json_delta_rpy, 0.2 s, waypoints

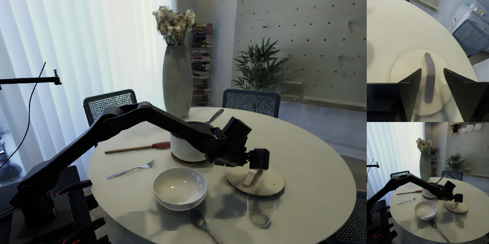R 622 -220 81, 82 -2 -57, 22 -91 35, 46. Camera 104 -575 488, 52 76 -39, 83 -56 -1

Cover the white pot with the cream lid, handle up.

{"arm": {"position": {"x": 2.2, "y": 0.0, "z": -2.9}, "rotation": {"roll": -0.1, "pitch": 0.6, "yaw": 0.3}}}
